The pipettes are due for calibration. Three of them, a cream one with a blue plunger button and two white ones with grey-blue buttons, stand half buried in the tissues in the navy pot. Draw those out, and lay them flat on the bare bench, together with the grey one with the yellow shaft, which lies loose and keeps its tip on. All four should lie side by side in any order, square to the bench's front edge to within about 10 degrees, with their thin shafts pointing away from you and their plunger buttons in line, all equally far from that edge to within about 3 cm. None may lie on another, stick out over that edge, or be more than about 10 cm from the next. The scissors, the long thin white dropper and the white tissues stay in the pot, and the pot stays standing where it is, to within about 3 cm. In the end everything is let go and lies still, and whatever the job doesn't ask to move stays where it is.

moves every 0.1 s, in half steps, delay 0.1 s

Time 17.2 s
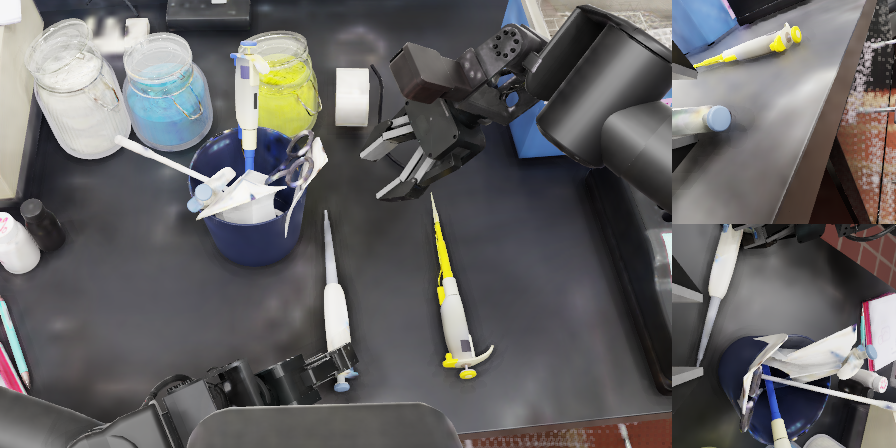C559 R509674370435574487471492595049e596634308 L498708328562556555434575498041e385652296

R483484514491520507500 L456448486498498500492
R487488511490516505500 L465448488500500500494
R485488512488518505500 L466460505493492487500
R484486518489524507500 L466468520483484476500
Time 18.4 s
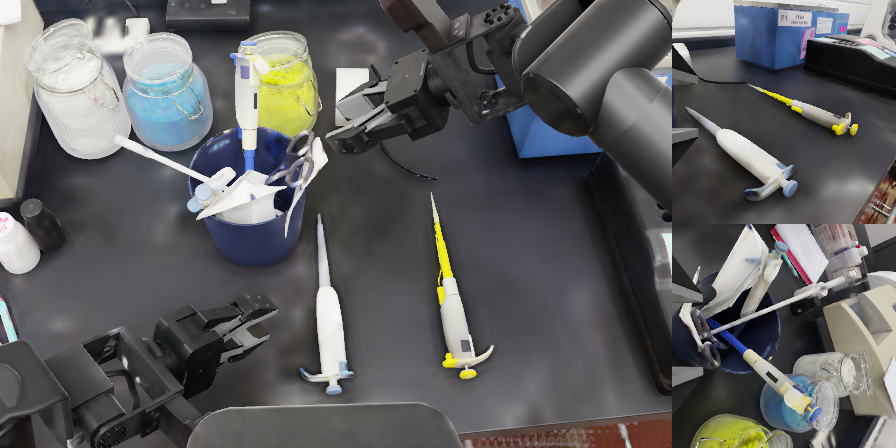C559 R497664381421561509525519595049e590637312 L477688334570543558480589458034e366638266

R476492521487526509500 L464472520483480470500
R478496522485526510500 L464472520483480472500
R478500522485526510500 L466472520483482472500
R476502523485526510500e467538509 L466472520483480472500
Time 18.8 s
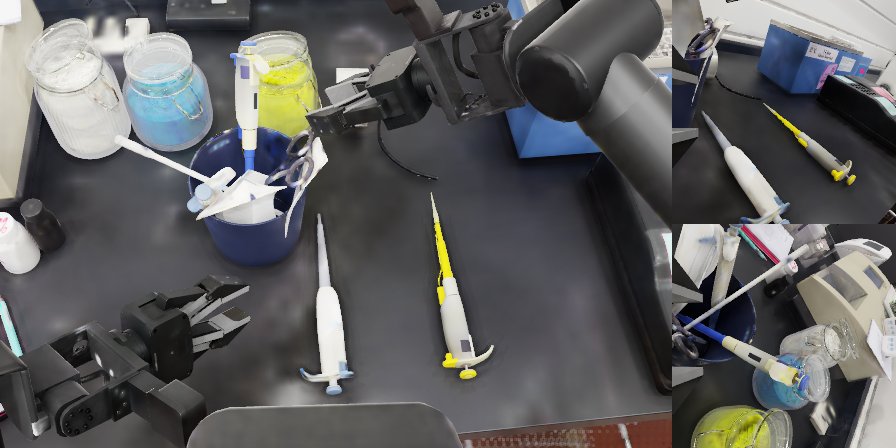C559 R493663385420557517539529587049e586640314 L471684336570536561503585447034e364636259

R474506523485526510500e465542508 L464472522481480472500
R470506521485526512500 L466472520483482470500
R470510523485526510500 L464470524485480469500
R470512523485526510500 L466474524481480472500
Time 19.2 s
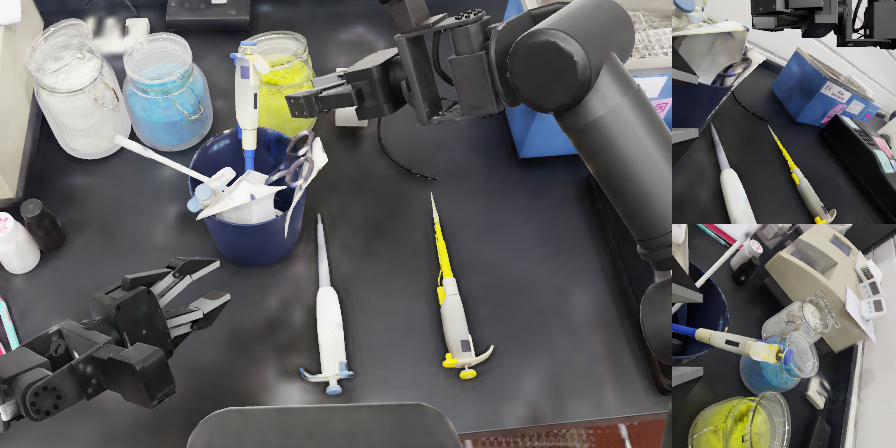C559 R488663391421554528553540575049e579647316 L465678340569530566528573438034e363634253

R470514523485526510500 L468472525483480472500
R470514525485526512500 L468470525485480469500
R481510514491514507500 L470474523485482471500
R494506503 L474478523488486477500
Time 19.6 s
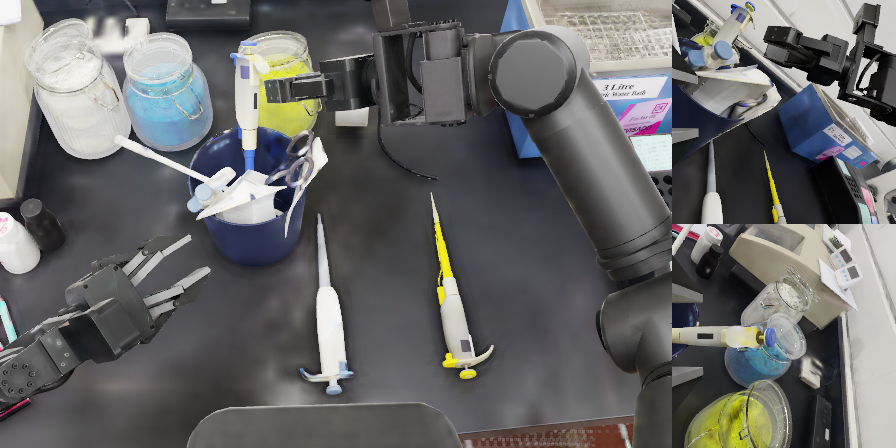C559 R482666395423552536562551560049e573652316 L458673345564524573554553435034e363633249

L480480518490488483500
L487488511495494490500
L489488509497496492500
L489490509495494490500
